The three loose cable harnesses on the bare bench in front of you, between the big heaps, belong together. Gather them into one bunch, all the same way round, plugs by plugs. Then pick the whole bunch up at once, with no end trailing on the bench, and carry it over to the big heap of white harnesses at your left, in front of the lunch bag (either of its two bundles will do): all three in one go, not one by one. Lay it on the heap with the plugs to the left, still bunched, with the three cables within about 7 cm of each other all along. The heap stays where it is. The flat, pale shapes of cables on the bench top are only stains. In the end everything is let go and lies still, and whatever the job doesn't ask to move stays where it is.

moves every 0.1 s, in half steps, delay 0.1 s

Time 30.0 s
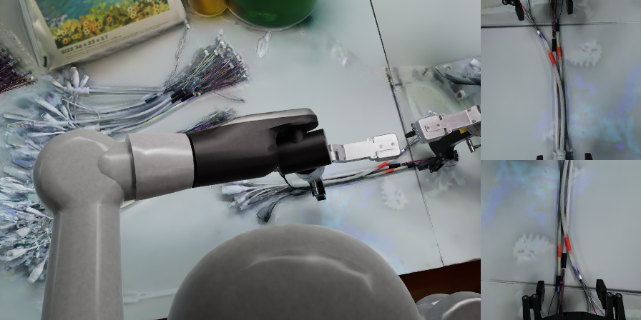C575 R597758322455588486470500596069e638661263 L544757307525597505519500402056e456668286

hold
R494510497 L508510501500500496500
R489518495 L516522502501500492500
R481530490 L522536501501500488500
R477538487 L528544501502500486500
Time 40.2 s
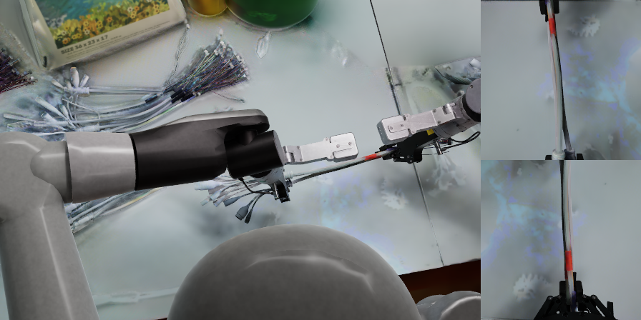C575 R577750319454588486472500596012e639661262 L524750304526597505522499402033e437657283

R430492499 L429492507
R434492498 L433492506500502500490
R434494498500500500490 L433494504
R430494497 L429494503
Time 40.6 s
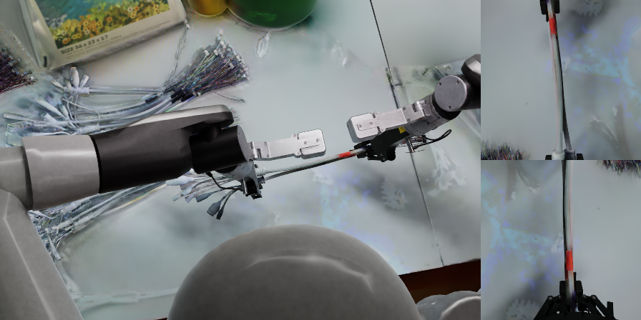C575 R563748319454588487472500596012e636660268 L510748305525597505520500402033e427650278

R434496496 L433496504
R434498496500500500490 L433498504500502500490
R430500495 L429498503
R432500494e476512535 L431498504
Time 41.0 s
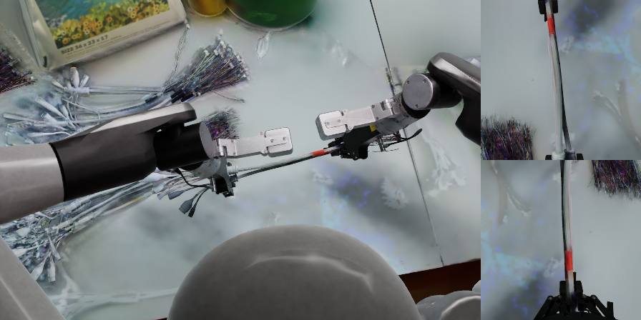C575 R550747319454588488474500596012e632660275 L496747306526597505519500402033e418646272

R432502494498500500490e474516535 L431498504
R430506493 L429500503
R434506494 L433500504500502500490
R434504496500500500490 L433502504
